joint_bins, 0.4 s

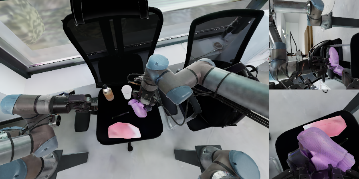R joints 122 -85 107 -109 -78 51, 312 -84 348, -15 13 -98, 31 95 8, 37. L joints 35 -95 147 -214 -120 -81, 261 132 484, 7 -96 -26, -3 26 -97, 87. Camera 88 -30 950, 47 -2 -88, -3 -100 0

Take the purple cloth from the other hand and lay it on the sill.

134 113 116 141 126 192 1 128 128 128 128 128 128 255
